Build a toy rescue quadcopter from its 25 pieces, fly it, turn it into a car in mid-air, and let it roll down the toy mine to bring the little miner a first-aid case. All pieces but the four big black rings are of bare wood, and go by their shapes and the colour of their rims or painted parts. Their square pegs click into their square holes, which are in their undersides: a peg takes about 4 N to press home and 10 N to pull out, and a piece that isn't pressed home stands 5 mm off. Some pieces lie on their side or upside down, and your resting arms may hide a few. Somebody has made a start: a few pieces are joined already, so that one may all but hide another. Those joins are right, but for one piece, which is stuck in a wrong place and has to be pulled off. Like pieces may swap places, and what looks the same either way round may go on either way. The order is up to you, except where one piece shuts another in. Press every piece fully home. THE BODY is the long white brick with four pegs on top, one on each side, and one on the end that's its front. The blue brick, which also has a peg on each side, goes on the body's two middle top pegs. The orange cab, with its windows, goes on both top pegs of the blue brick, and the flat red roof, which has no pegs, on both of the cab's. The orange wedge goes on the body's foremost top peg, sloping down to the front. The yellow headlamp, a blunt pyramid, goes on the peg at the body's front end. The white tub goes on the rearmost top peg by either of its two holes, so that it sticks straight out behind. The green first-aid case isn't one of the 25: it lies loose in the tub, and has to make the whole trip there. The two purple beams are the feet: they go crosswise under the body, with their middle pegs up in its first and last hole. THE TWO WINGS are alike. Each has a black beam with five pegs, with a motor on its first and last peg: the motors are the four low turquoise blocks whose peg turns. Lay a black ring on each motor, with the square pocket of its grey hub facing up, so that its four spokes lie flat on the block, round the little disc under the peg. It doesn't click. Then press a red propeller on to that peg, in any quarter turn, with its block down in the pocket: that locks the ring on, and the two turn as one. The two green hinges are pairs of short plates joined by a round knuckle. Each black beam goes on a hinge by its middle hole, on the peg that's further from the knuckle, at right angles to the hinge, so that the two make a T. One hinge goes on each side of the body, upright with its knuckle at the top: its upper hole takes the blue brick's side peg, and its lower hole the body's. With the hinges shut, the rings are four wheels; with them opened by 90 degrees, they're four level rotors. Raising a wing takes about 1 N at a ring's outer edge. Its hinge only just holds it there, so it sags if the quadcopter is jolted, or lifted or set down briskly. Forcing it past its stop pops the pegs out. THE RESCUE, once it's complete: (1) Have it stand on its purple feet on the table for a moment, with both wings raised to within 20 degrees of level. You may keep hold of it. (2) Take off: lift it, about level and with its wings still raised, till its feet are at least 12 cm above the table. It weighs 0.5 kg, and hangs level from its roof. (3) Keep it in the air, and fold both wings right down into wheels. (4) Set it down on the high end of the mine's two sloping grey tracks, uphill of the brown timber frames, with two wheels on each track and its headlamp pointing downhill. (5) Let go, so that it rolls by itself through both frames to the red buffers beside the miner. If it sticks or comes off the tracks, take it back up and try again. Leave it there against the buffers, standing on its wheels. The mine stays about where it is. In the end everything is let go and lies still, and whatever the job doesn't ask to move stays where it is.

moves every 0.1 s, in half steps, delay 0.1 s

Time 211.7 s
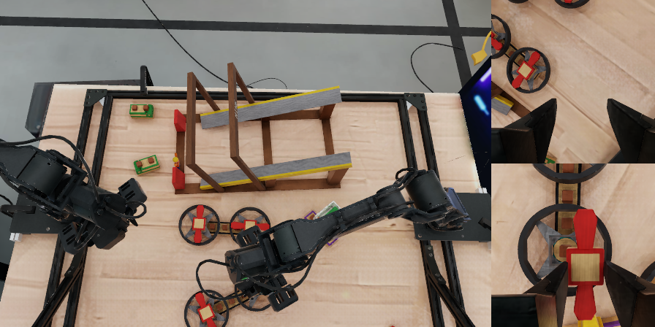C567 R509741281477597488452500588030 L438712302531594486422517440045

R499506489500502500490
R499506492
R499506489
R499504489
R500504490
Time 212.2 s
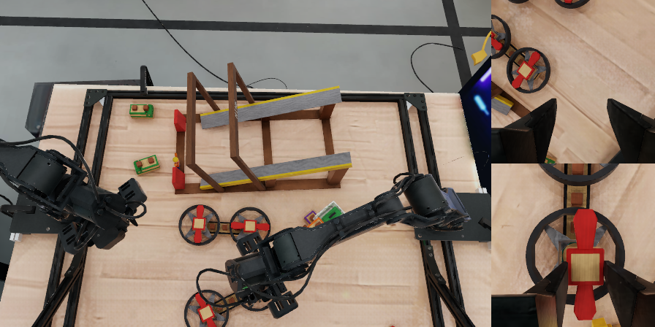C567 R509743278478597488453500588030 L438712302531594486422517440045

R500504490
R499506492
R499504494
hold
hold
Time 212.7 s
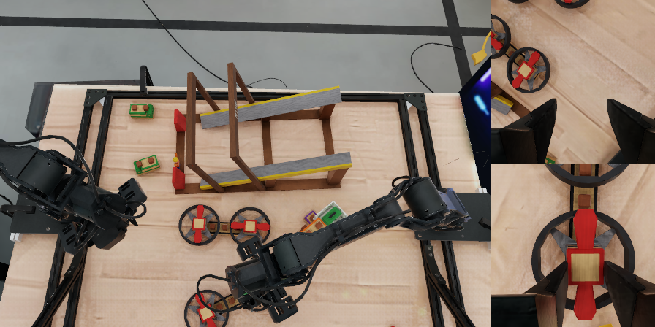C567 R509744277477597488453500588030 L438712302531594486422517440045

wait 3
R500504497
R500508500
R502512501
R502510501
R502508501
R502512501500502497490
R502514501
